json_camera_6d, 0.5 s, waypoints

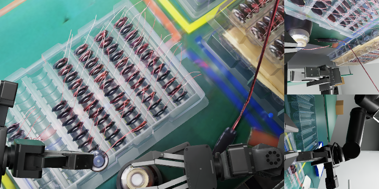R -1 140 694, -99 12 0, -12 -96 25, 36. L -104 118 731, 92 11 37, 37 2 -93, 3. Camera 884, 0 -26 -97
{"right": {"position": [-0.001, 0.140, 0.694], "rotation": [-0.029, -0.248, -0.968, -0.119, -0.961, 0.250], "gripper": 0.036}, "left": {"position": [-0.104, 0.118, 0.731], "rotation": [0.109, -0.994, 0.020, 0.367, 0.022, -0.930], "gripper": 0.003}}

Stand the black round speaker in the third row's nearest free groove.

{"right": {"position": [-0.001, 0.140, 0.694], "rotation": [-0.031, -0.249, -0.968, -0.116, -0.961, 0.251], "gripper": 0.037}, "left": {"position": [-0.158, 0.050, 0.751], "rotation": [0.463, -0.875, -0.145, 0.629, 0.439, -0.641], "gripper": 0.000}}
